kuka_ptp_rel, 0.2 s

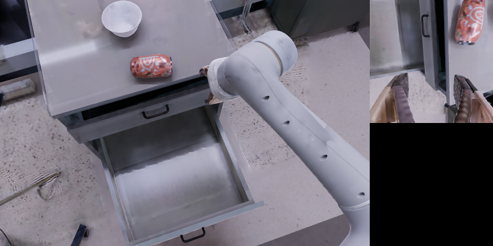R joints -11 14 32 61 -8 82 -67, 562 -188 140, 40 15 -91, 92 -12 38, 60. Camera 244 3 829, 34 -14 -93, -38 -93 0

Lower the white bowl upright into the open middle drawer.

PTP_REL {A1 3.89, A2 3.35, A3 -0.65, A4 -3.36, A5 -3.93, A6 -2.45, A7 -2.10}
GRIP(55.4)
